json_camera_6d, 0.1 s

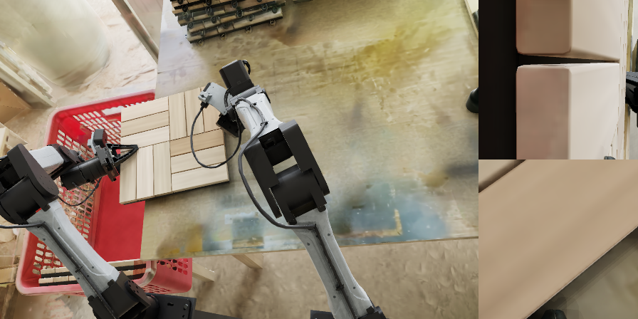R -31 -102 1021, -33 9 94, 49 -83 26, 0. L -286 -20 1062, 89 -39 24, 3 -47 -88, 37. Camera 857, -26 -41 -88
{"right": {"position": [-0.031, -0.102, 1.021], "rotation": [-0.807, -0.546, -0.226, 0.492, -0.832, 0.256], "gripper": 0.000}, "left": {"position": [-0.286, -0.020, 1.062], "rotation": [-0.463, -0.789, 0.405, 0.032, -0.471, -0.881], "gripper": 0.037}}

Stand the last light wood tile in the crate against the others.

{"right": {"position": [-0.030, -0.101, 1.021], "rotation": [-0.806, -0.552, -0.215, 0.501, -0.828, 0.251], "gripper": 0.000}, "left": {"position": [-0.286, -0.020, 1.061], "rotation": [-0.465, -0.787, 0.405, 0.027, -0.470, -0.882], "gripper": 0.000}}
